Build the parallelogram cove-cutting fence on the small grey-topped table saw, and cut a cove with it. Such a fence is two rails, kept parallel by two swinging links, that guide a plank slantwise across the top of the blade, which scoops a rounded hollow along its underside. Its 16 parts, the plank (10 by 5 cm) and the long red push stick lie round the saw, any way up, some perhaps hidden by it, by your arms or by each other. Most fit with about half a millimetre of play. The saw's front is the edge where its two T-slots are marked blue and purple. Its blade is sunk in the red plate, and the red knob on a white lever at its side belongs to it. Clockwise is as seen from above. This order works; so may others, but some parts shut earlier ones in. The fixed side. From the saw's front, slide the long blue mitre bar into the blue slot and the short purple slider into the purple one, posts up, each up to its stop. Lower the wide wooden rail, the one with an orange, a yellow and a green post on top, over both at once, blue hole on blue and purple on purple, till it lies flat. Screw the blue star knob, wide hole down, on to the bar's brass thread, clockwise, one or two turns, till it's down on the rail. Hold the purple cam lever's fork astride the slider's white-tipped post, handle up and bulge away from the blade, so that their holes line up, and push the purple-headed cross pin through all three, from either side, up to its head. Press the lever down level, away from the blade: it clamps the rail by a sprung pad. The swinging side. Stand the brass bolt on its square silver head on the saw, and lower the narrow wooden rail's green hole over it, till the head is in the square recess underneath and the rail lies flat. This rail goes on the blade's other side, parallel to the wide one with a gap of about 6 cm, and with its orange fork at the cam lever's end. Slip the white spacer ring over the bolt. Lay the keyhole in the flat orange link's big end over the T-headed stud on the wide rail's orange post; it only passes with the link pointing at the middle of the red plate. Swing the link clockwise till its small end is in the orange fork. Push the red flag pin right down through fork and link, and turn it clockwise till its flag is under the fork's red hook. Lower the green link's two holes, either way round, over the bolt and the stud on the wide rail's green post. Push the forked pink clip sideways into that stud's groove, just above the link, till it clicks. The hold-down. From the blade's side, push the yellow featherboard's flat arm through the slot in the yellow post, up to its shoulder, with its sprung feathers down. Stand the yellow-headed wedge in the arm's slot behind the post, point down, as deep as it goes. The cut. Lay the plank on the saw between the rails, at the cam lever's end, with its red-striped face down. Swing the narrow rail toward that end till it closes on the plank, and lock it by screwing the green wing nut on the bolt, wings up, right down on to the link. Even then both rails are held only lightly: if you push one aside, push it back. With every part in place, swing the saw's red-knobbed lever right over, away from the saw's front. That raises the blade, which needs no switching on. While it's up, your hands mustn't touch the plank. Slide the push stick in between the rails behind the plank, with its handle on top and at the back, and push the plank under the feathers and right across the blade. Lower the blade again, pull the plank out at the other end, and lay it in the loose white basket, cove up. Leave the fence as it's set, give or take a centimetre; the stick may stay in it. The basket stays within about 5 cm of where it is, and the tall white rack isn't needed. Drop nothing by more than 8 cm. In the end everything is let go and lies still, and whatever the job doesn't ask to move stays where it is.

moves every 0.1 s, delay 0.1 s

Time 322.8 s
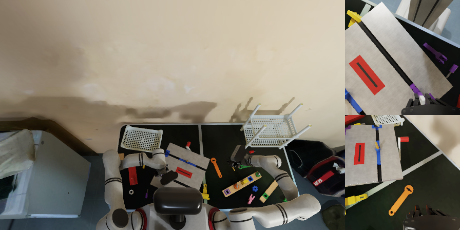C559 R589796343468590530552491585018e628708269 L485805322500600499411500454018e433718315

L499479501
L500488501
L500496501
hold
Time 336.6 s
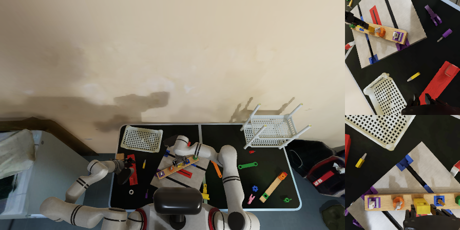C559 R512799337500600500590500544038e561711319 L440796336530590533437544436018e387714265

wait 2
R500491500
R500481500
R500476501
R501478501
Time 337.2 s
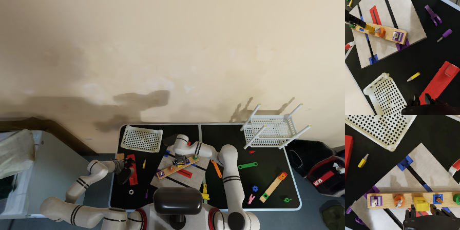C559 R512795337500600500590500544038e561710320 L440796336530590533437544436018e387714265

R501487500
R501495500
hold
hold
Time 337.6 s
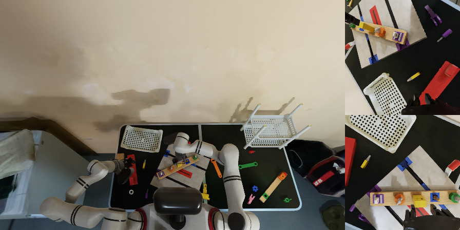C559 R512791337500600500590500544038e561706320 L440796336530590533437544436018e387714265

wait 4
R503490499500496500500
R506481499500491500500
R517481497500488500500
R528486493500486500500
R536493491500488500500
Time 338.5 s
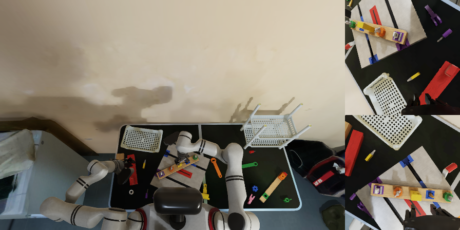C559 R516784335500600500582500557038e566704320 L440796336530590533437544436018e387714265

R536497492500490500500
R537500492500491500500
R536501491500492500500
R537503491500493500500
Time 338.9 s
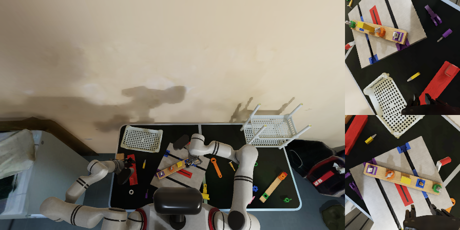C559 R530783332500600500571500570038e580703318 L440796336530590533437544436018e387714265

R536503491500493500500
R535504491500494500500
R535505491500494500500e532507483
R535506491500494500500e531508481
